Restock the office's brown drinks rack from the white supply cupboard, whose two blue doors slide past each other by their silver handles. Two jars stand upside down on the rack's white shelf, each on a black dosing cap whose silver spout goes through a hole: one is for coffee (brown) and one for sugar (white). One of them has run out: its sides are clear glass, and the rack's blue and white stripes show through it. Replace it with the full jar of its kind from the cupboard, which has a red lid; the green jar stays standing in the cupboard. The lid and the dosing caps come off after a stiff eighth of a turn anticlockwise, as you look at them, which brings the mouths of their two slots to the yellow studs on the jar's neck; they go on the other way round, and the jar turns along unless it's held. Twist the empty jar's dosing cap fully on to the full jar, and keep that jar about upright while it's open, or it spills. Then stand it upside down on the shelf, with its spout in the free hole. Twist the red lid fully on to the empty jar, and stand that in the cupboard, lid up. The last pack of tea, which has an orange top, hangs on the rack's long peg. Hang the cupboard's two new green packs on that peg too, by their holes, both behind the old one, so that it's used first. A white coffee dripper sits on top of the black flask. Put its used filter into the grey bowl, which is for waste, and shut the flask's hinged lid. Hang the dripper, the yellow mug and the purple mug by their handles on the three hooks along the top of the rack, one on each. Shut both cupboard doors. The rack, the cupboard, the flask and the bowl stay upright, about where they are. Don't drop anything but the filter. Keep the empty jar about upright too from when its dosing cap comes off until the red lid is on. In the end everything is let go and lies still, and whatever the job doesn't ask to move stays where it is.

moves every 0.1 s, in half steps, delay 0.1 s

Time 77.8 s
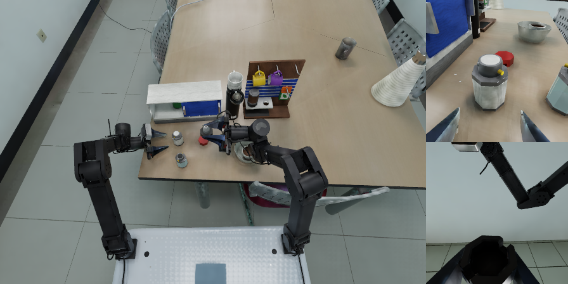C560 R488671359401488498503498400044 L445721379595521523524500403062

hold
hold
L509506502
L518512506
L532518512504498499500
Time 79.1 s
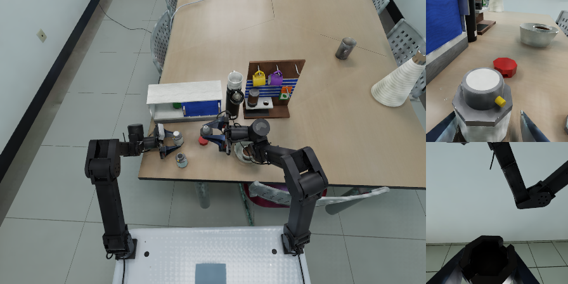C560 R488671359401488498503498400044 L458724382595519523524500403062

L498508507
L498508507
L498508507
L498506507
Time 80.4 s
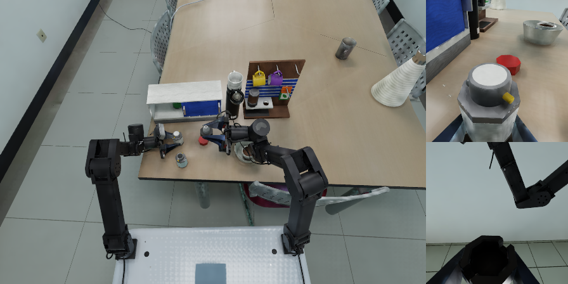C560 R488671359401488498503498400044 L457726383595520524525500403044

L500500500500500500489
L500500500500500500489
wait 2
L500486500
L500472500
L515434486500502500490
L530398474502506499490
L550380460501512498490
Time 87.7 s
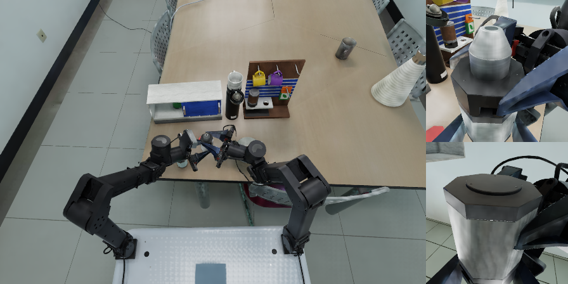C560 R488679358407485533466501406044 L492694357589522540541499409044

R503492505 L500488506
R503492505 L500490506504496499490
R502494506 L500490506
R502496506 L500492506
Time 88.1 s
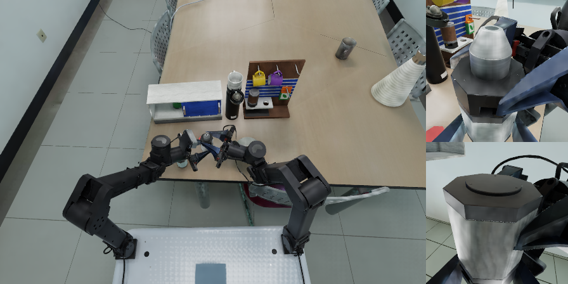C560 R488679358407484534465502406044 L492693357589522540541499409044

R502498506 L500494506
R502500506 L500496506
R501500504 L499496504
R501500504 L499498504
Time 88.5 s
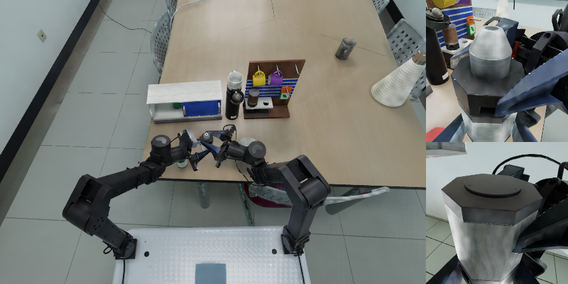C560 R488678358408483535464502407044 L493693357589521541542500409044

R501502504
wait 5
R501502502499500498514
R501502502499500498514
R499498496502498499510 L499504498
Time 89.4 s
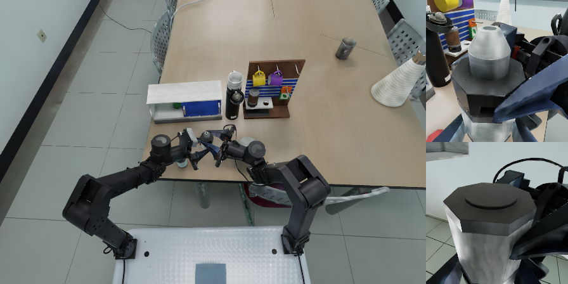C560 R488681360409487539461498408055 L493689359588517543543503410044

R498484484509492502500 L498522492493502504490
R498482484509492502500 L497524490491502504490
R497486488507494502500 L498520492492502502490
R498490492505496503500 L499512496
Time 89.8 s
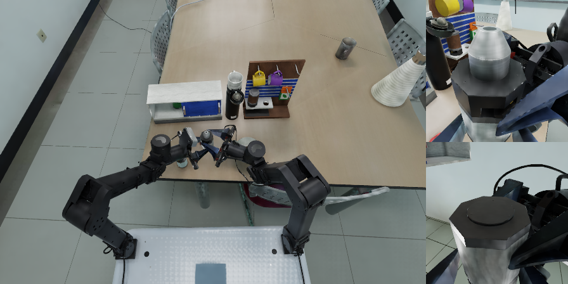C560 R489679359408485537463500407056 L493691358589519542543502410044

R499494496 L499504498
L500504500
hold
hold
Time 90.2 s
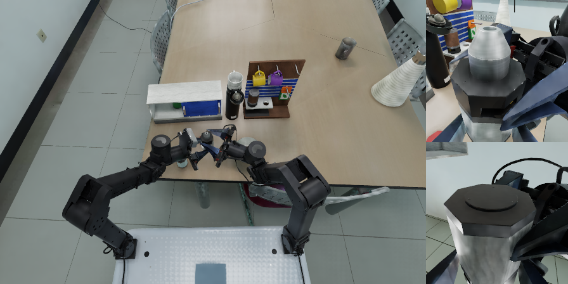C560 R488678359408484535464502407056 L493692357589520542542501409044

R500512500
R502522499499498498500
R502530499
R501530498500496500500
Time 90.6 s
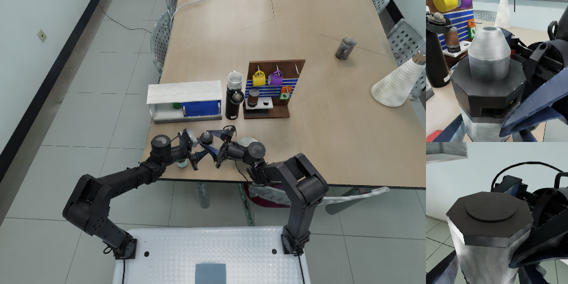C560 R488682358407484534465501406056 L493692357589520542542501409044

R501518498
R501506498
hold
hold
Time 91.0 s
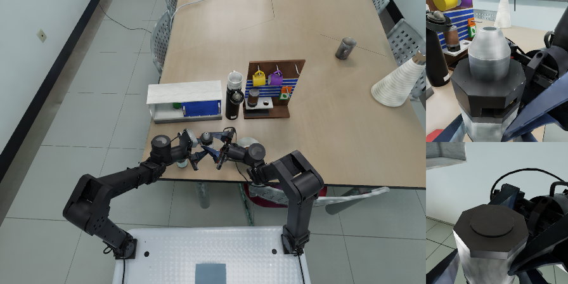C560 R489684359407484534466502406056 L493692357589520542542501409044

hold
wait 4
R500500500500500500477
R500500500500500500477
R500500500500500500485
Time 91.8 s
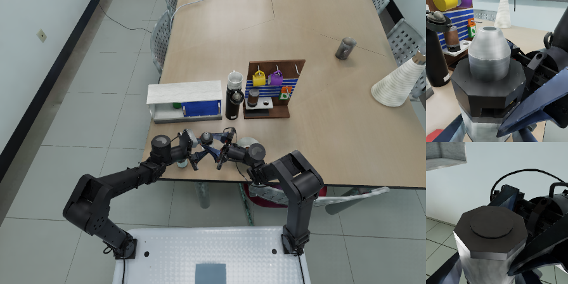C560 R489684358407484533466502406044 L493692357589520542543501410044

R501500502500500500489
R501500502500500500489
R500500500500500500489
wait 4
L500500500500500500515
L500500500500500500515
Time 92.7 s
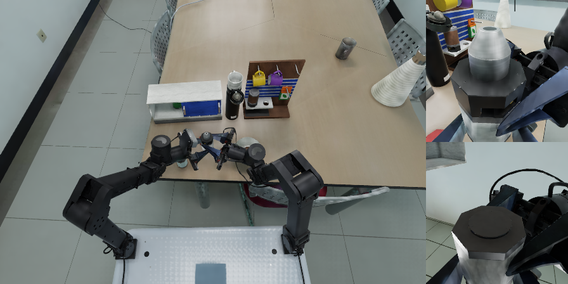C560 R489684358407484533466501406044 L493692357589520542542501409046

L500500500500500500511
hold
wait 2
L485504491
L469504483
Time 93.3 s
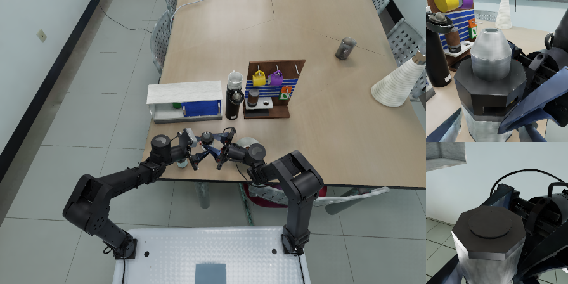C560 R489684359407484533466501406044 L492692357589520542542501409057

R509486496 L438508475
R519472493 L414516473
R542464504480504511490 L396528475497500505500
R558466518460510521490 L391536477497502505500
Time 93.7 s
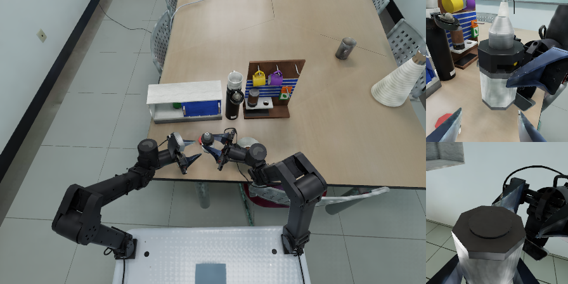C560 R491682357407485534466498406044 L478692353589518542542501409057

R575488541424518534490 L391560479495502505500
R581504558400524546490 L397578479495504503500
R585514567391526559490 L406590479495504503500
R586514569393528565490 L412596479
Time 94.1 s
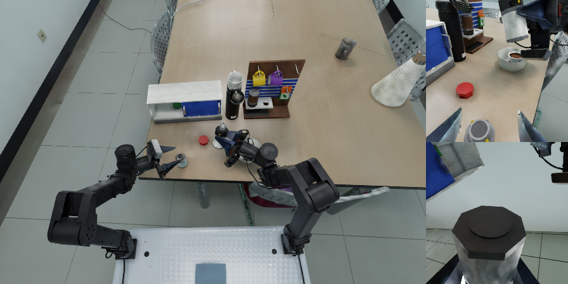C560 R506683366417488554462442428044 L458702350589519541542501409057

R587512566397530574490 L436594484
R587512564401532579490 L454592489
R587516564409534588490 L491564498
R587514564414538592490 L520538505
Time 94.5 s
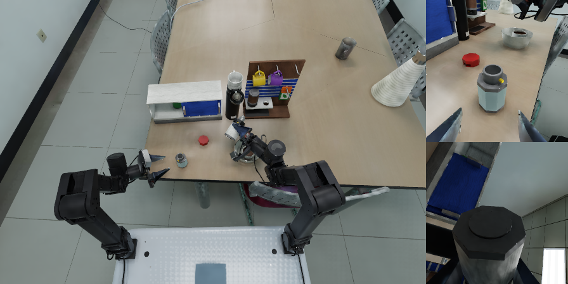C560 R522687378435496576489402485044 L448718349589520540541500409057

R587510566424540598490 L522516505
R587512566429542601490 L505512503
R587510566439546607490 L496512499494496502500
R589514564446548609490 L495514497492498502500
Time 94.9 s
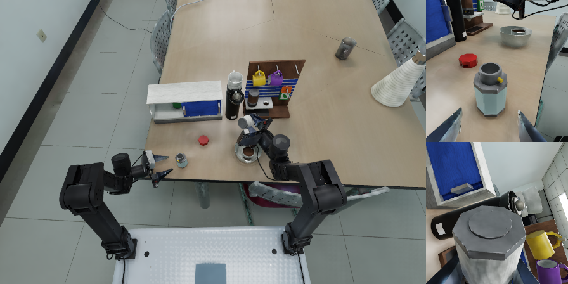C560 R537691390459503591547415524044 L452718350590519539539503408057

R589514564455550613490 L495514497492498502500
R591512563462552615490 L497514497492498500500
R583510565470552609490 L498510499
R576508569477550601490 L498506499
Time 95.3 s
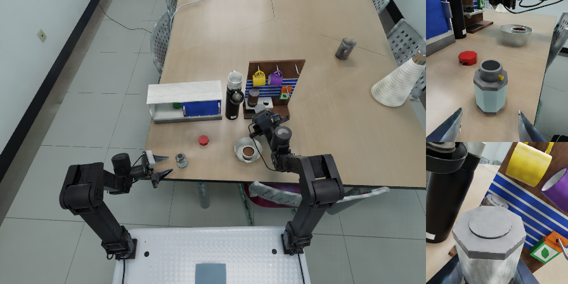C560 R553696402487512598594470516044 L452719350590520539540501408057

R548502581486532566490 L498504499
R523496589495516536490
R507492585502506514490
R501490576504502507490
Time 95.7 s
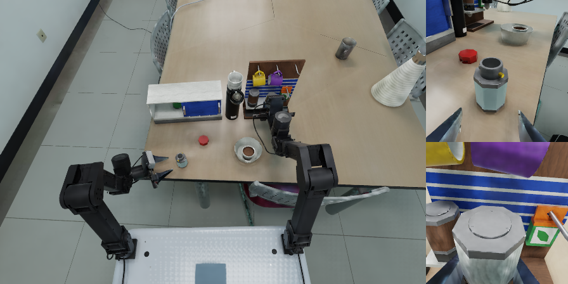C560 R559698418498517598600498502044 L451719350590520539540500408057

R502486557
R503488543
R502488522
R501486510
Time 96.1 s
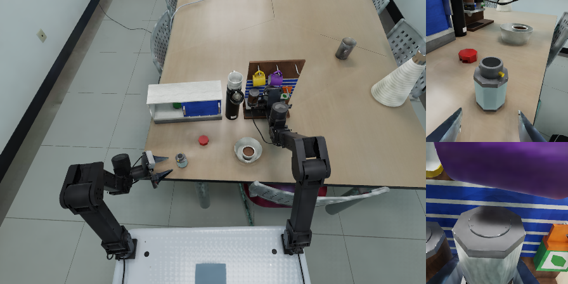C560 R559698426498517598600499502044 L451720350590520539540500408057

R502486506
R502482506
R501482504
R501482504
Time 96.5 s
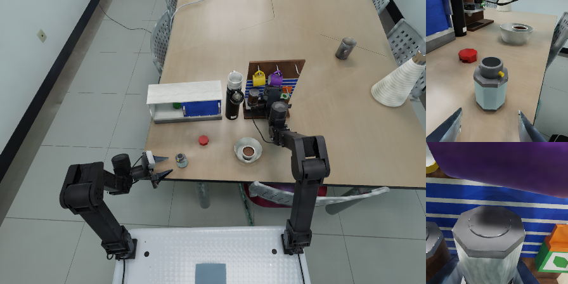C560 R559699426498518598600499502044 L451720350590520539540500408057

R501484504
R501486502
R501490502
R500494500
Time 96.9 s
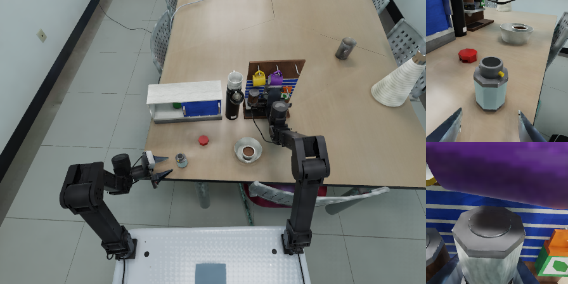C560 R559697426498516599600500502044 L451720350590520539540500408057

R500496500
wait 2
R501502498 L510506506500500500506
R503506497503502497490 L519514510500498500506
R503512497 L532520519
R503520497 L539520525
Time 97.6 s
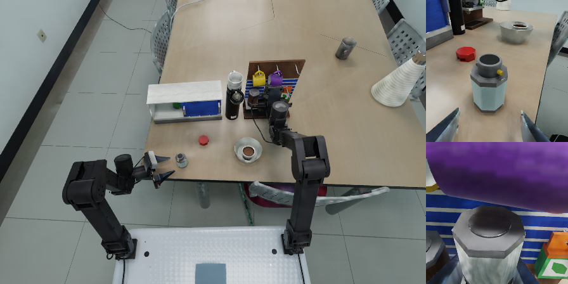C560 R559696426498513599600500502044 L454723351590521539540499408062

R504534499 L542514526
R504542499 L540506527
R504540499 L532502521
R502536499 L525502516
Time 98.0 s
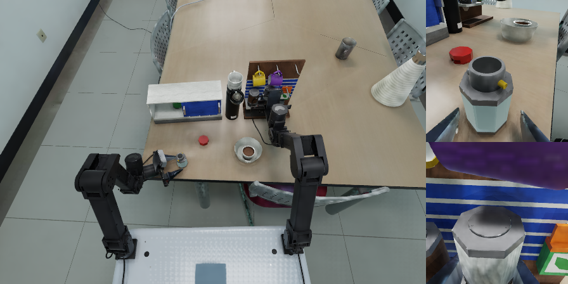C560 R559701426498513599600500502044 L462726354590521539540500408062

R502528499 L511498512
R502526499 L504496509
R503518497 L500496506
R503514497 L499496504
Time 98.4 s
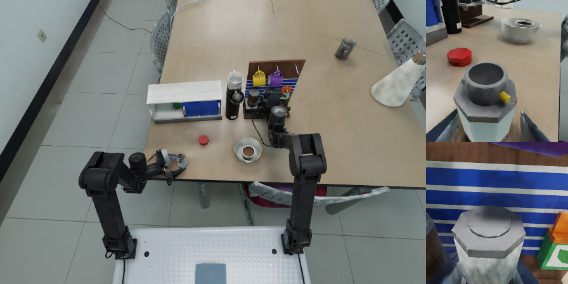C560 R559703427499513599600500501044 L464726355590521539540500408062

R501512498 L501496504
R501512498 L501498504
R504512499
R504512499
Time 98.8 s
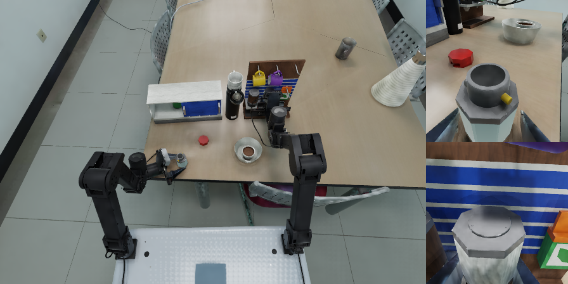C560 R559703427499513599600499501044 L464726356589521540541500409062

R502508499
R500504500
R500502500
hold
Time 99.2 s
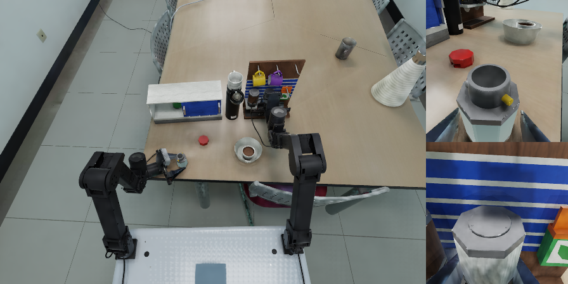C560 R559704426499514599600499501044 L464726356589521540541500409062

R502502499500500500514
R502502499500500500514
R500502500500500500511
R498508499
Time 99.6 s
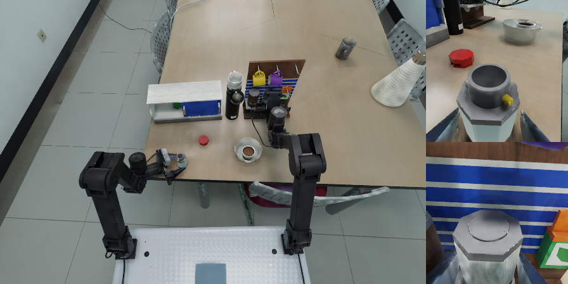C560 R560703427499513599600499501056 L464726356589521540541500409062

R499508498
R500508500
R499506498
R498504499
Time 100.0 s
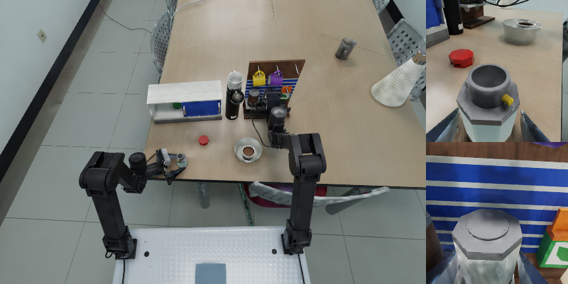C560 R560704427499513599600499501056 L464726356589521540541500409062

R500502500
R499498482
R499496465
R499486438500498500500
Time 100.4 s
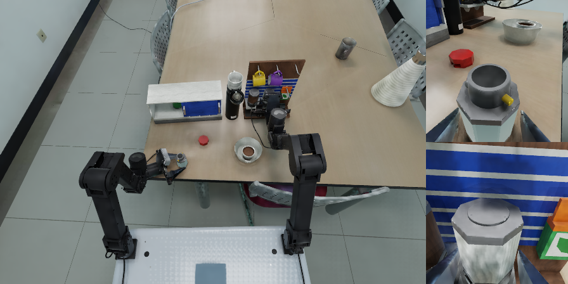C560 R560707423499517599600499501056 L464726356589521540541500409062

R496472420
R463480421498494501500
R428492428493488498500
R400504433485484498500
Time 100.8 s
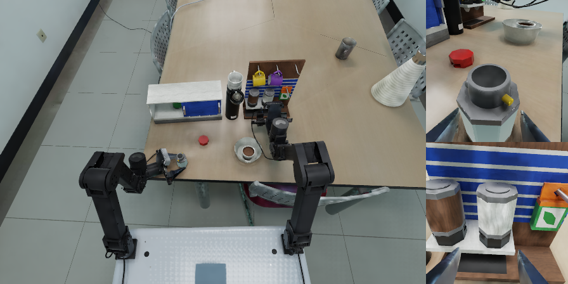C560 R554704408496519598600498505056 L464726356589521540541500409062

R394512434481484497500
R393516437478484495500
R392520435478484495500
R394520434476484496500
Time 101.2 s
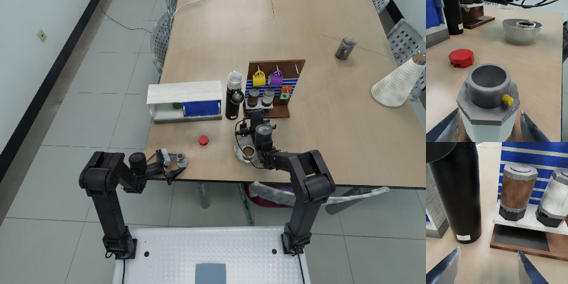C560 R533707396485531594598496517056 L464726356589521540541500409062

R394520434477486498500
R394518434477486498500
R394514434479486497500
R394512434479486497500
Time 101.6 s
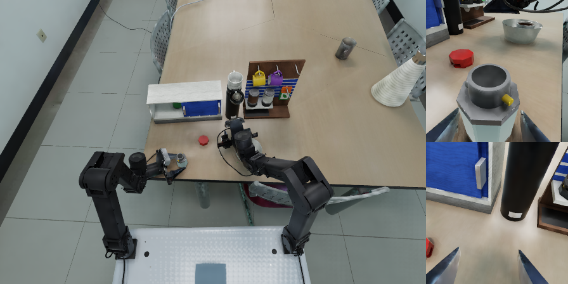C560 R512711383475545586596496529056 L464726356589521540541500409062

R395514436479486497500
R405520450481488497500
R414532462481490497500
R449536493487496497500
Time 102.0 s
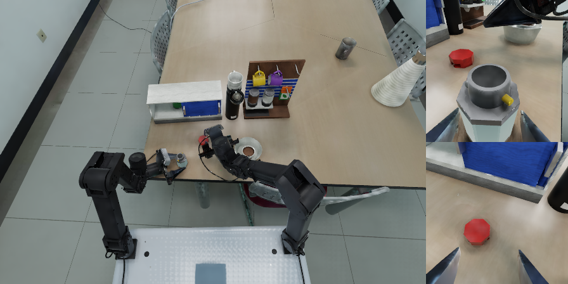C560 R492714373468556577592498539056 L464726356589521540541500409062

R473534515
R490518517
R496502509
R495492505
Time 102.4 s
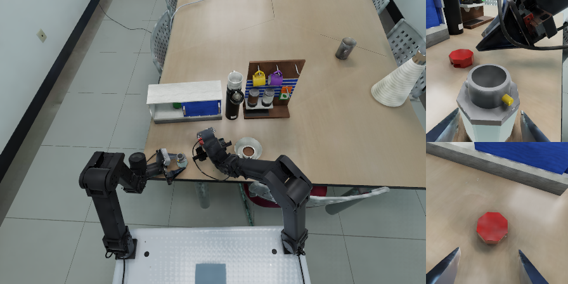C560 R490720375470559575592498539056 L464726356589521540541500409062

R495492503
R495492503
R495494503
R496496501
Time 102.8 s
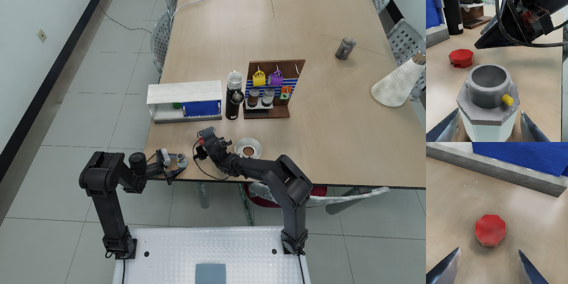C560 R489719375469558575592498539056 L464726356589521540541500409062

hold
hold
hold
R496508507501498502507
R493518514501498502507
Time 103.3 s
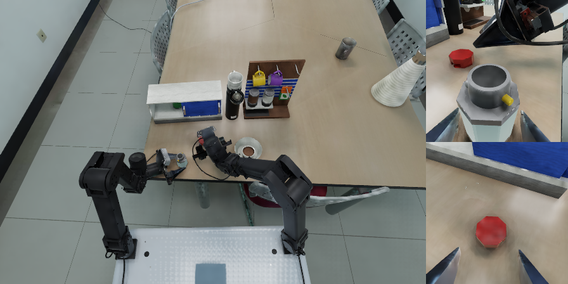C560 R489719376468557575592499539059 L464726356589521540541500409062

R488534526
R486542535
R485538537
R485530539
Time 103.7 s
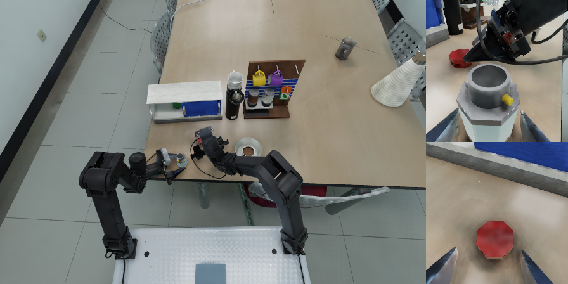C560 R486726381467558575592500540063 L464726356589521540541500409062

R488520532
R491516523
R497508511
R499502504
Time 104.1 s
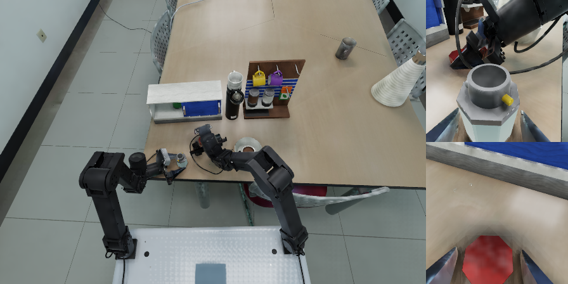C560 R484730386468558575592501539063 L464726356589521540541500409062

hold
hold
R501500502502500499470 L500500500502500499469
R501500502502500499470 L500500500502500499469
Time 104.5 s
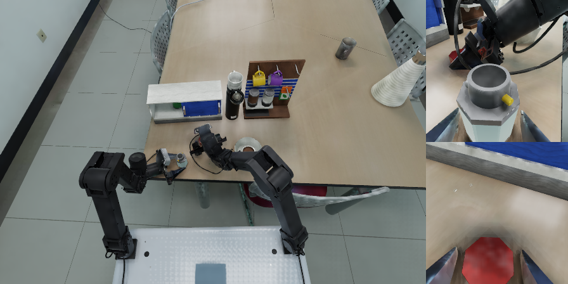C560 R484729386467557575592500540053 L464726356589520540541501409051

R500500500500500500481 L500498500500500500481
R502502499500500500490 L500498500500500500489
R502502499500500500490 L500500500500500500489
R500500500500500500490 L500500500500500500489
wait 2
R499488498
R499472498
R504442466500478500490
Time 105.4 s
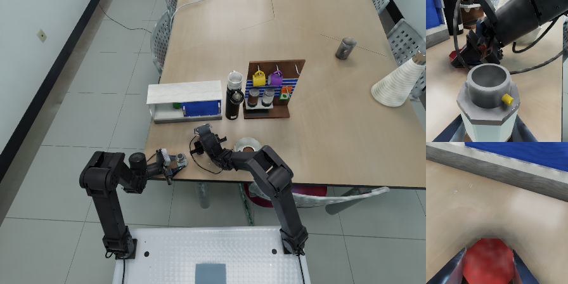C560 R485729386468558575592500540044 L464726356589520540541501409044

R504410437502456499490
R503394417502436499490
R506396410501426498490
R509400413499418496490 L500488500
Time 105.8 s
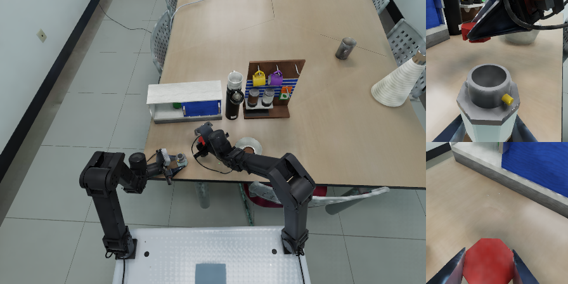C560 R485710373444556561573500568044 L464726356589520540541501409044

R510400419499414496490 L500476500
R510396433499412496490 L523452502500512500490
R510392444499410498490 L544438503500524500490
R509410456499416498490 L573428502500538500490
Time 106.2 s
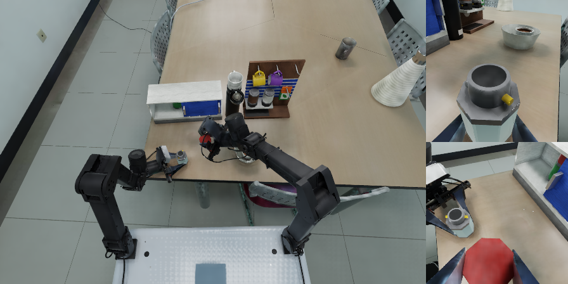C560 R487688364421556526530498595044 L467718357591520536536501407044

R507434463497424497490 L586428498498546501490
R504482468495454495490 L590430497498548501490
R497510466494476500490 L584434497498546501490
R496512478494490502490 L566454493498530501490
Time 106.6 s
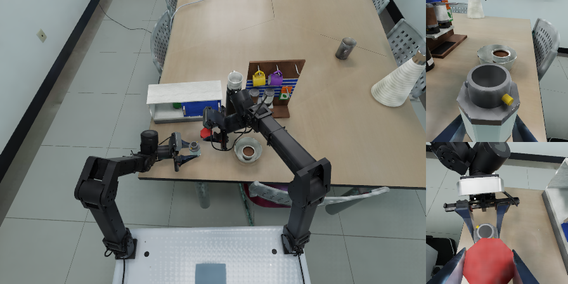C560 R489681361418558501500498600044 L484704359597521510510502400044

R495504487497494503490 L551476491496516501490
R495496489 L535490493498506499490
R497496490 L527492499
R497496490 L513494503
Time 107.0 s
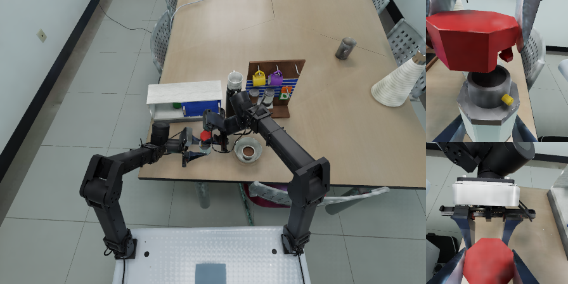C560 R489682360418558500499498600044 L491701358598521503503501400044

R497496490 L507494502
R498498492 L501496504
R498498494 L501496504
R499498496 L501494504
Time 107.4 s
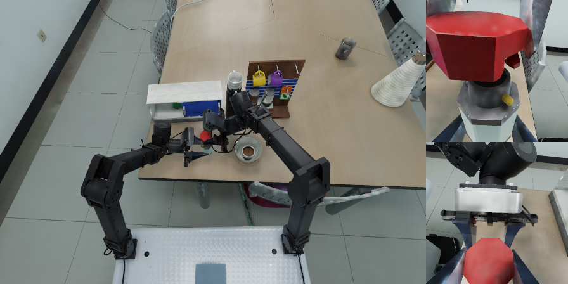C560 R488682359418557499498499600044 L492701358598521503503500400044

L501494502
L501496502
hold
hold
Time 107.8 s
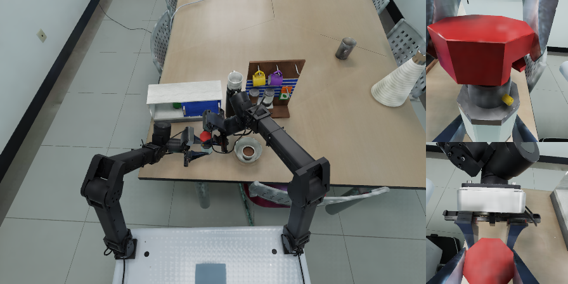C560 R488682359418557498498500600044 L492700358598521503503501400044

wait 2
R499506498
R499512498501502504490
R499524498
R499526502
R499526504
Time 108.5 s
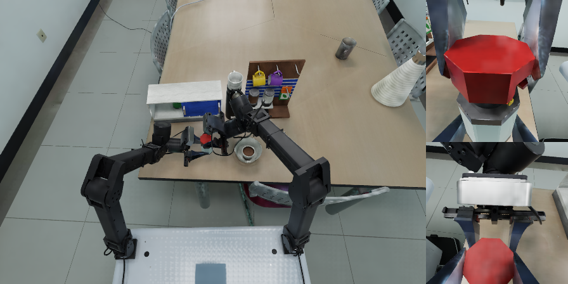C560 R488686359417556499498499600044 L492700358598521503503501400044

R499530502
R501520502
R501508502
R501506502
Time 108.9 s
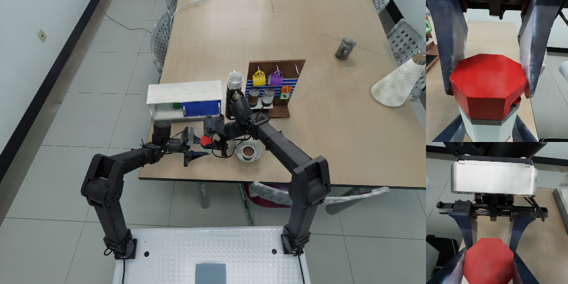C560 R488689359417555499498498600044 L492700358598521503503501400044

R501506502
R502506501
R502506501
R500504500
R502504499
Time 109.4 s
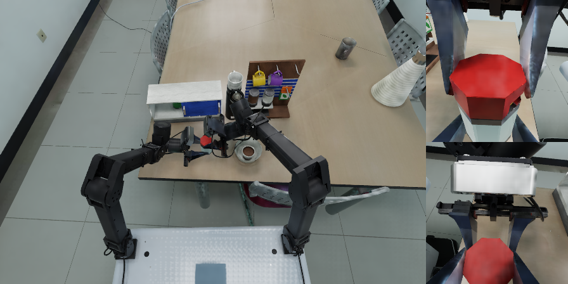C560 R488689359416555499498498600044 L492701358598521503503501400044

R502504499
R502504499
R502504499
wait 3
R501502502498506499490 L502498499500496500490
R501502502498512499490 L502498499500488500490
R499500504500522500490 L501496502500478500490
R498496507502528499490 L500492506501472498490
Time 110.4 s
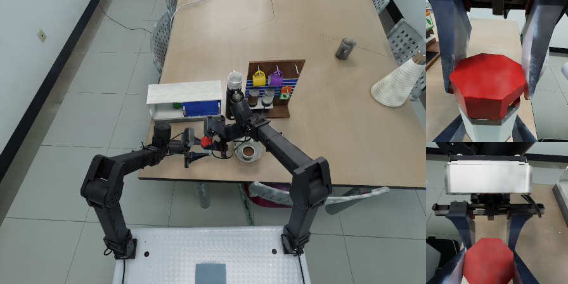C560 R488690358417556503504500600044 L492702357597522509509499400044

R498494509501532502490 L498492509501466498490
R499494511501534502490 L499492511503464497490
R499494511501536502490 L499490513503464497490
R497494511501536502490 L497490513503464497490
